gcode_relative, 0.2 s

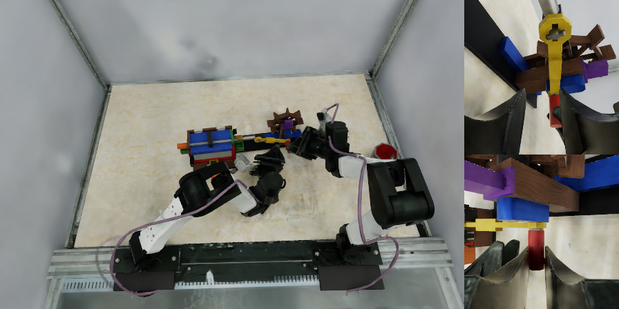R 353 -176 76, 70 50 -50, 7 -76 -65, 16. L 344 -111 70, 100 2 -3, 4 -35 94, 36. Camera -194 7 963, 51 2 -86, -2 -100 -4

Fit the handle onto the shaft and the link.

T1 G91 G1 X-0.4 Y0.9 Z0.3 A0.0 B0.0 C0.0 S1.4
T2 G91 G1 X-4.9 Y0.8 Z3.0 A-0.2 B0.1 C-0.2 S35.9
